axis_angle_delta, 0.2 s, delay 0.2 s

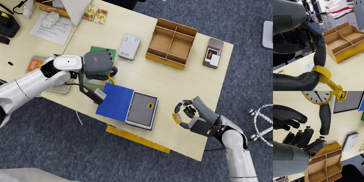R 353 -130 140, -44 70 -56, 77 62 18, 39, tips 22 89 50, 6 152 133, -22 86 78, -43 102 81, -63 119 75. L 426 171 152, 13 -25 -96, -56 78 -28, 7, tips 21 -61 65, 13 -123 129, -18 -102 59, -38 -117 64, -56 -130 67. Camera 195 -10 851, 28 9 -96, 29 -96 0

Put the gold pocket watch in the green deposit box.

right position: 2.0 9.0 2.5; rotation: 0.71 0.61 -0.35 16.6; gripper: 0.0; thumb: 0.0 0.0 0.0; index: 0.0 0.0 0.0; middle: 0.0 0.0 0.0
left position: 2.1 9.5 -2.0; rotation: -0.36 0.48 0.80 19.7; gripper: 0.0; thumb: 0.0 0.0 0.0; index: 0.0 0.0 0.0
